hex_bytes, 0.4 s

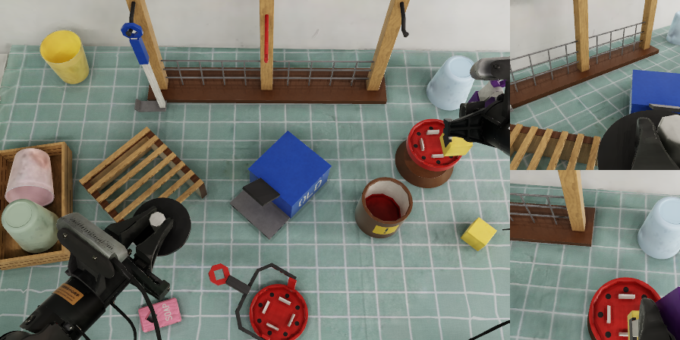R 302 643 382, -3 73 68, 100 -2 6, 30. L -141 662 226, 56 26 78, 81 0 -58, 21. Camera 862, -2 91 41, 100 2 0

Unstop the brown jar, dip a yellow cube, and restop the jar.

7AE79094A800800800C58800800800800800800EA2
